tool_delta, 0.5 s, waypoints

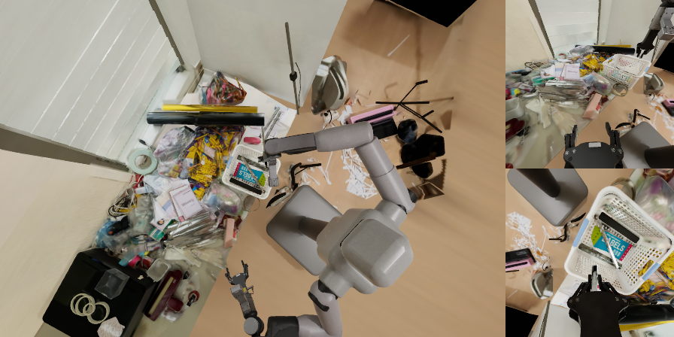R 65 1251 219, -6 100 2, -99 -6 -10, 14. L -82 1253 -289, -33 59 74, 91 1 41, 70. Camera 1406, 0 99 14, 100 0 0

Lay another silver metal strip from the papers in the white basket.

R580537504494501458486
